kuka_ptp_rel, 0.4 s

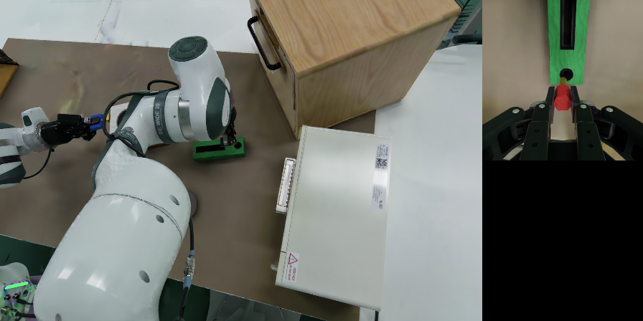R joints -20 12 24 -113 -7 121 -96, 582 -339 114, -3 -2 -100, 96 27 -3, 20. L joints -20 16 6 -134 -120 103 61, 557 78 145, 37 -93 0, 3 2 100, 15. Camera 296 -560 810, 29 24 -93, 21 -96 -18

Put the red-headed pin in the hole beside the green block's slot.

R: PTP_REL {A1 0.22, A2 -0.08, A3 -0.18, A4 -0.09, A5 0.10, A6 0.12, A7 0.20}
R: GRIP(0.0)
L: GRIP(0.1)
